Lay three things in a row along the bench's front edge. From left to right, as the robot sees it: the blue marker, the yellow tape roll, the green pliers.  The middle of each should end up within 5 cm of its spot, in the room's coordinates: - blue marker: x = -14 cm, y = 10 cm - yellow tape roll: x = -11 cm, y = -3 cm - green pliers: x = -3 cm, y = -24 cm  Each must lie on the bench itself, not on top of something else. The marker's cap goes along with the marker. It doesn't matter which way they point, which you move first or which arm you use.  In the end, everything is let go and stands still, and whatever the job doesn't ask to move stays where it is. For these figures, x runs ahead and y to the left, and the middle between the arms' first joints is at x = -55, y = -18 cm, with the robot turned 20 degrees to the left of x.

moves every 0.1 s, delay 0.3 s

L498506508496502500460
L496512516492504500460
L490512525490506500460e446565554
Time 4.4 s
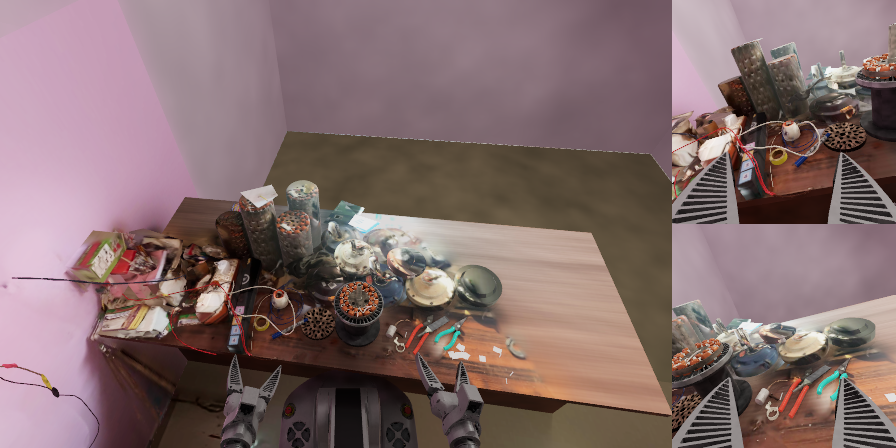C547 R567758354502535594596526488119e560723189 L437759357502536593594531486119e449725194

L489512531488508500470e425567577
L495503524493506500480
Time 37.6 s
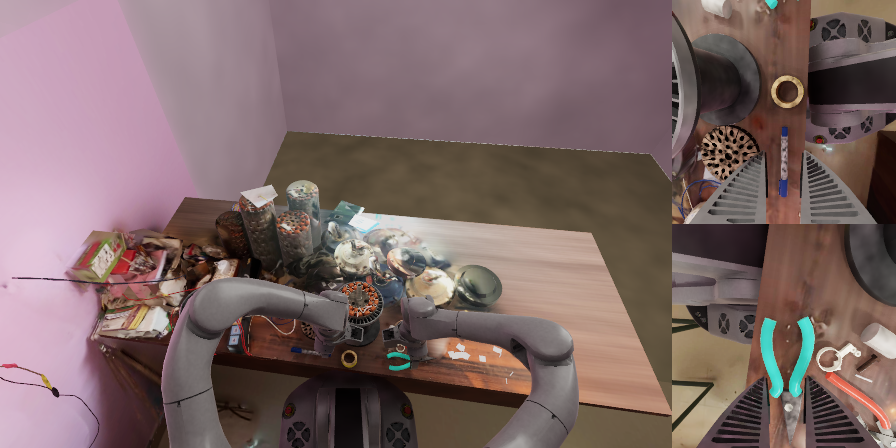C547 R557802371510600501497500600042e605691322 L485782376492598519484517403040e444638332

R499502500
Re499496502
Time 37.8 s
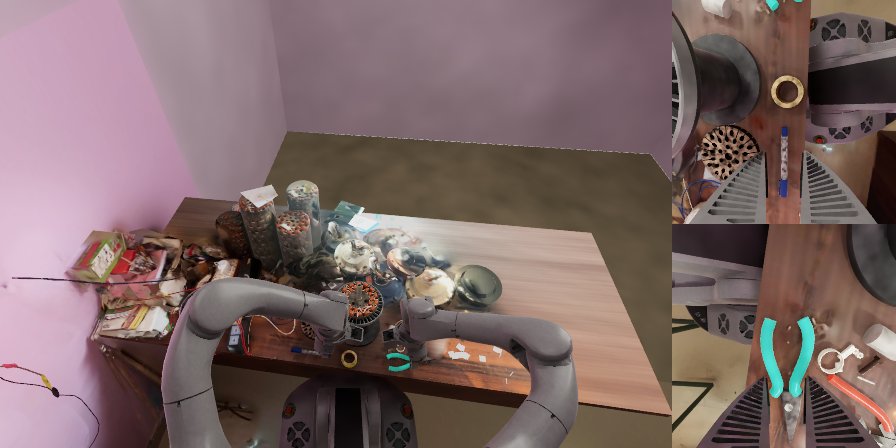C547 R557803371510600501498500600042e605692322 L485782376492598519484517403040e444638332

Re499496502
R499499502
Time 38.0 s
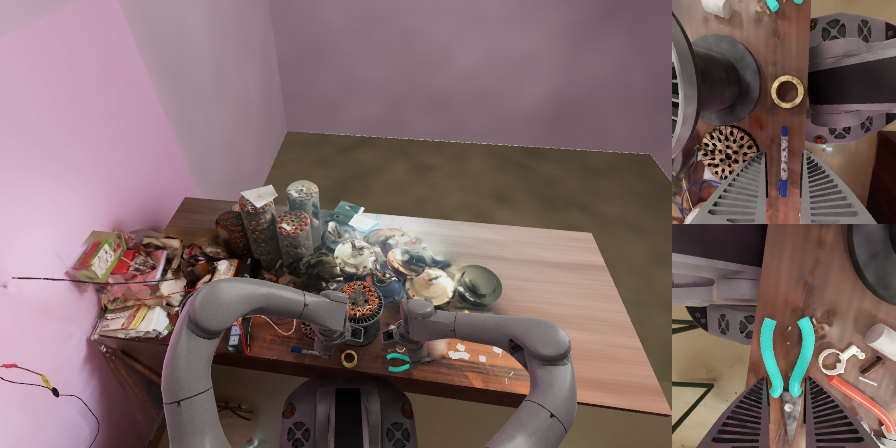C547 R557803371510600500498500600042e605692323 L485782376492598519484517403040e444638332

hold
hold
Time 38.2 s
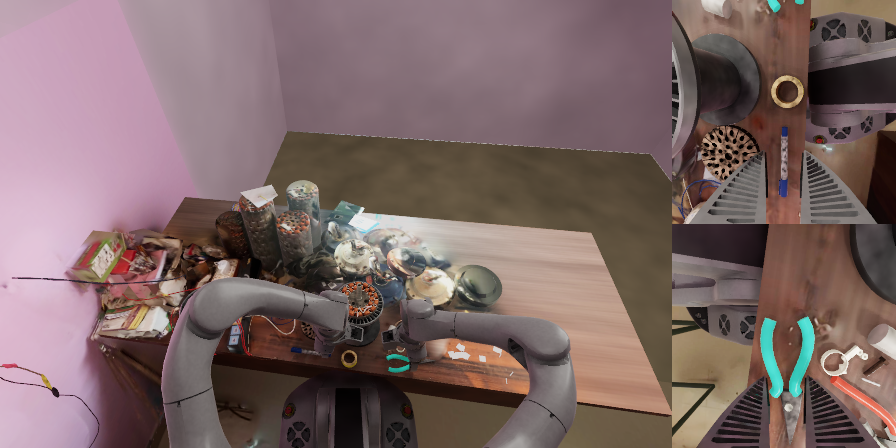C547 R557804370510600500499500600042e605691323 L485782376492598519484517403040e444638332

hold
hold
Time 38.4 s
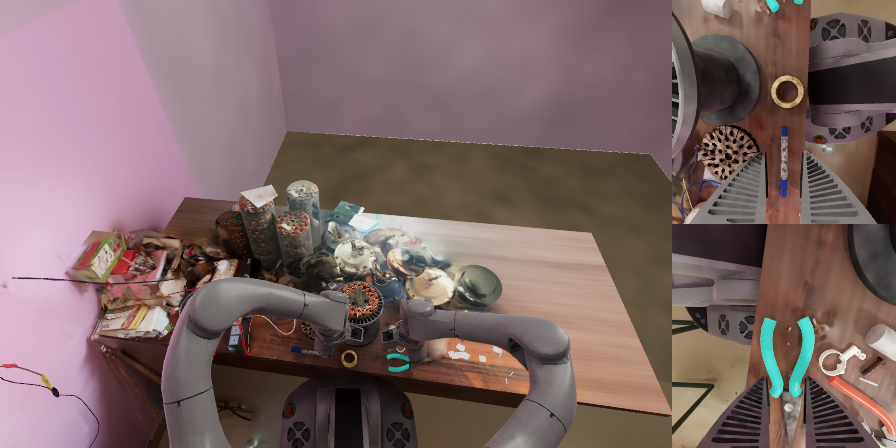C547 R557803371510600501498500600042e605691323 L485782376492598519484517403040e444638332

R500500500500500500514
R500500500500500500514
R500500500500500500513
R500500500500500500505
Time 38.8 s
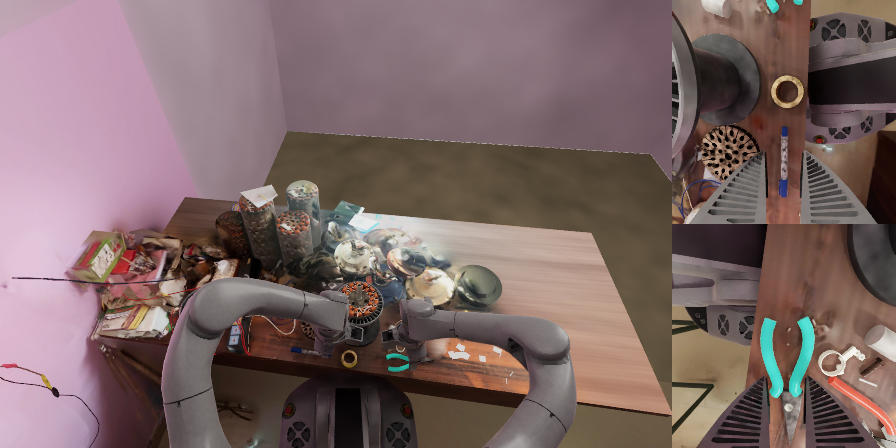C547 R557804371510600501498500600042e605691323 L485782376492598519484517403040e444638332

hold
hold
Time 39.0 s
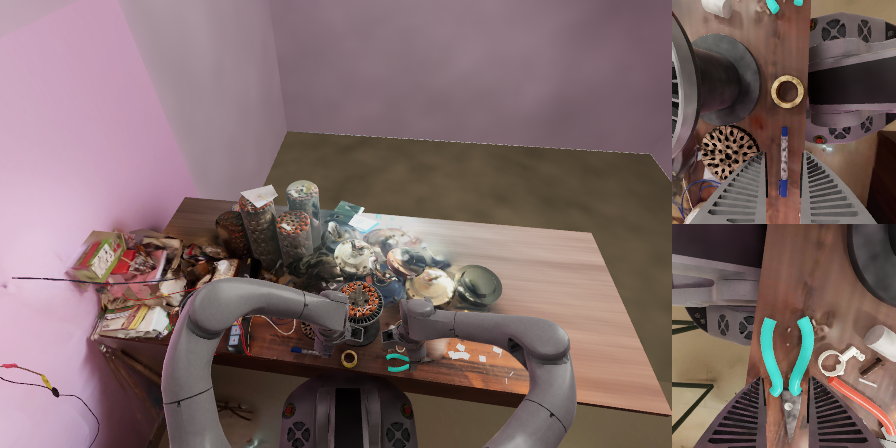C547 R556803371510600501498499600053e605691323 L485782376492598519484517403040e444638332

hold
R499488500
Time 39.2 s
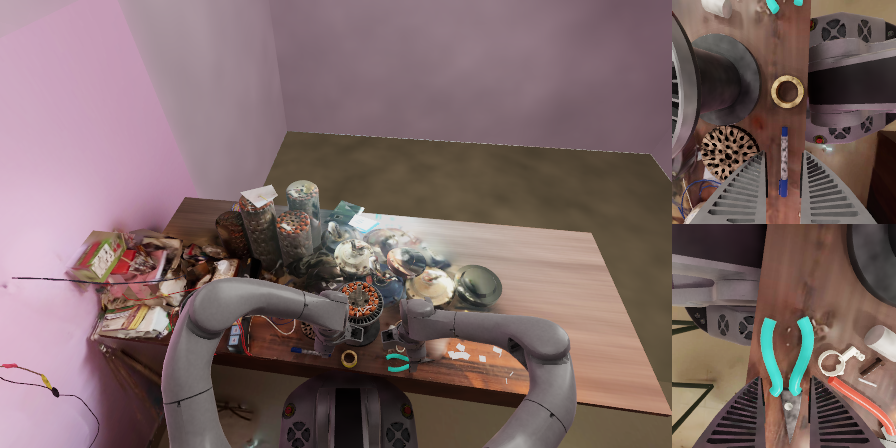C547 R557803371510600501498500600054e605691323 L485782376492598519484517403040e444638332

R498476500
R498463499
R498456499
R498456499
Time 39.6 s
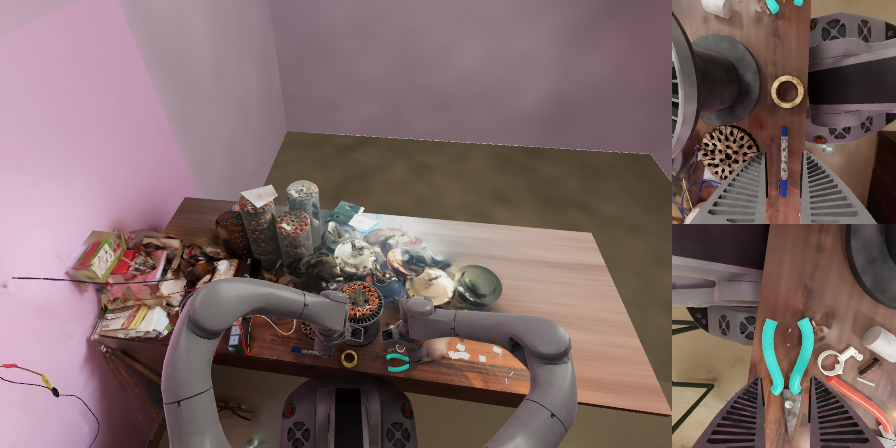C547 R556799370510600500498500600054e605688323 L485782376492598519484517403040e444638332

R498459498
R499476499
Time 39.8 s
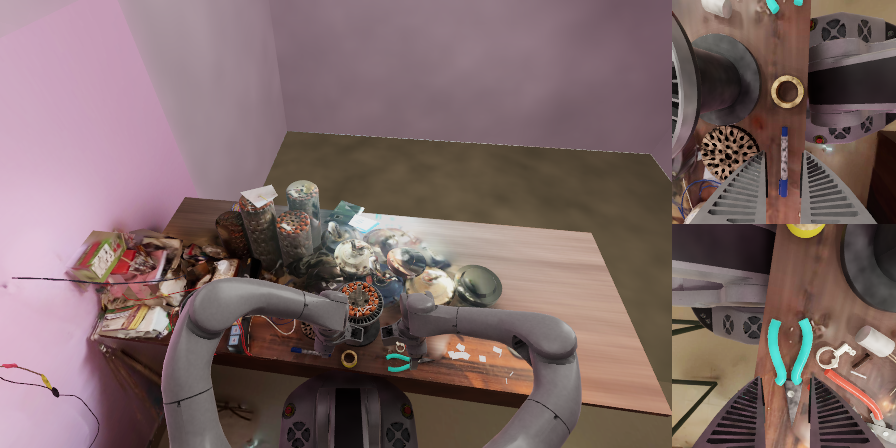C547 R555791369510600500498500600054e605684323 L485782376492598519484517403040e444638332

R499491502
hold
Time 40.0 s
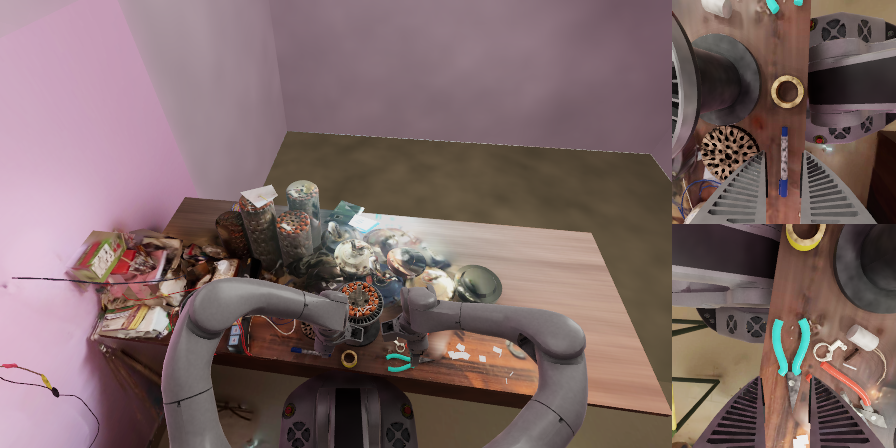C547 R555783368510600500498500600054e606680322 L485782376492598519484517403040e444638332

hold
hold
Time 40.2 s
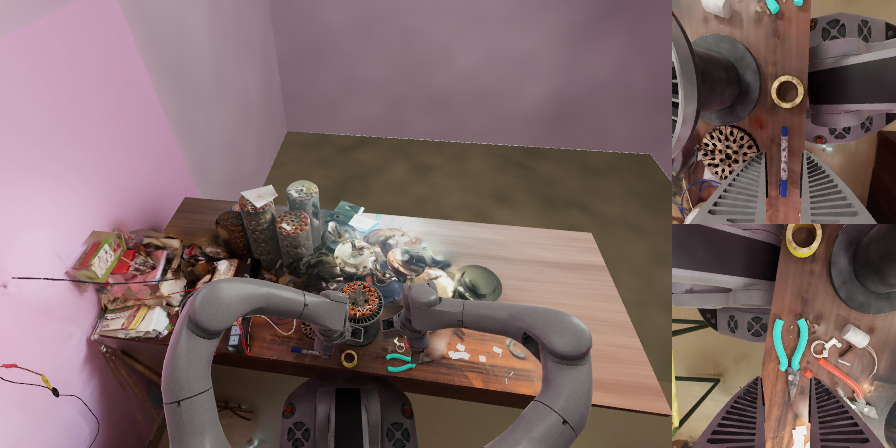C547 R555781369510600501498500600054e606678322 L485782376492598519484517403040e444638332

hold
hold
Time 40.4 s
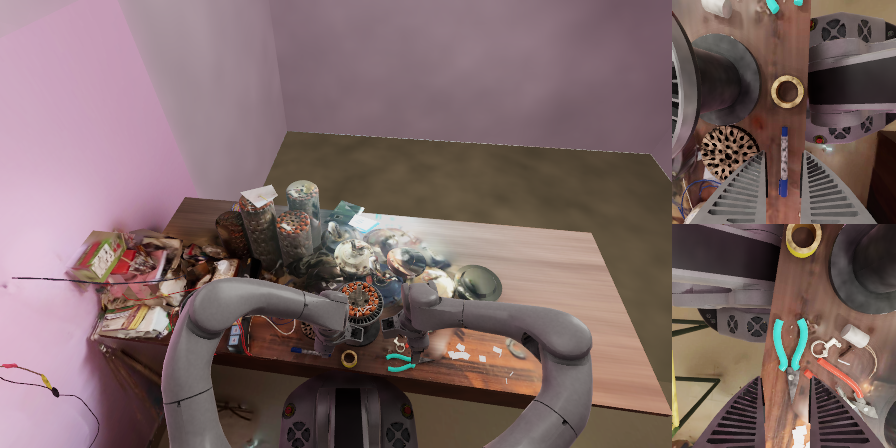C547 R555781369510600501498499600054e606678322 L485782376492598519484517403040e444638332

hold
hold
